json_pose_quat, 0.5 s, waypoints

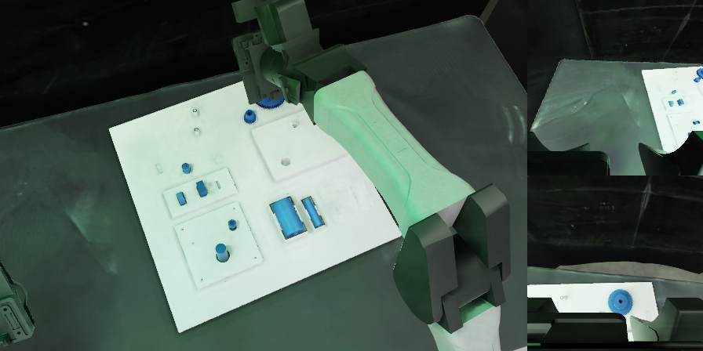R 603 -160 105, 73 5 -68, 7 -100 -1, 54. L 340 254 222, 76 1 -65, 1 -100 0, 73. Camera 157 -8 767, 40 -13 -91, -31 -95 0
{"right": {"position": [0.603, -0.160, 0.105], "rotation": [0.016, -0.917, -0.030, -0.397], "gripper": 0.054}, "left": {"position": [0.340, 0.254, 0.222], "rotation": [0.002, -0.910, -0.007, -0.415], "gripper": 0.073}}

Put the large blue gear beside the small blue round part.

{"right": {"position": [0.616, -0.176, 0.076], "rotation": [0.016, -0.922, -0.041, -0.384]}}
